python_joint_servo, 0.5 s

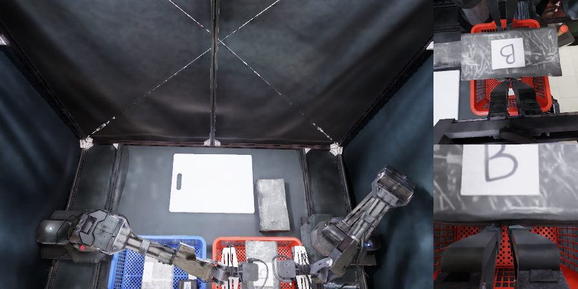R joints 50 -33 50 -26 55 62, -136 -249 164, -3 48 -88, 100 1 -3, 0. L joints -16 28 -18 14 46 -26, -143 -116 163, 0 -59 -81, -100 -1 1, 0. Camera -211 -1 1255, 46 -2 -89, 1 -100 3
right.servo_j([0.866, -0.579, 0.865, -0.454, 0.955, 1.082])
right.gripper.move(0.000)
left.servo_j([-0.287, 0.483, -0.308, 0.247, 0.798, -0.448])
left.gripper.move(0.000)

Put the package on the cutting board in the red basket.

right.servo_j([0.858, -0.550, 0.899, -0.498, 0.891, 1.099])
left.servo_j([-0.275, 0.504, -0.297, 0.281, 0.741, -0.470])
left.gripper.move(0.001)
